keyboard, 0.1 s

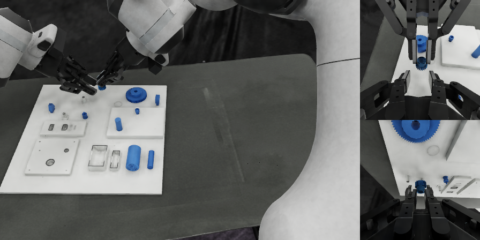R -212 620 742, -70 71 -7, 10 0 -100, 14. L -252 644 741, 70 71 8, 11 0 -99, 33. Camera 707, 0 73 68, 100 -1 0

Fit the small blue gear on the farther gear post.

R> x14
